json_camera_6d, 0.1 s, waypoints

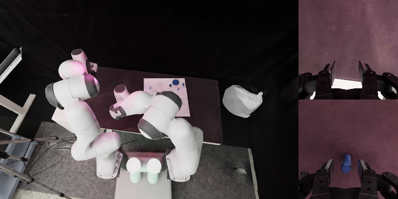R -188 85 1257, -2 47 88, -66 66 -36, 37. L -477 -156 1303, -2 46 89, 2 89 -46, 36. Camera 1209, 2 -47 -88
{"right": {"position": [-0.188, 0.085, 1.257], "rotation": [0.750, 0.591, -0.296, -0.661, 0.659, -0.360], "gripper": 0.037}, "left": {"position": [-0.477, -0.156, 1.303], "rotation": [1.000, -0.009, 0.027, 0.021, 0.885, -0.464], "gripper": 0.036}}

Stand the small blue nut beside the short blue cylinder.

{"right": {"position": [-0.175, 0.062, 1.226], "rotation": [0.671, 0.660, -0.338, -0.741, 0.588, -0.324], "gripper": 0.042}, "left": {"position": [-0.477, -0.156, 1.302], "rotation": [1.000, -0.003, 0.031, 0.017, 0.886, -0.463], "gripper": 0.036}}
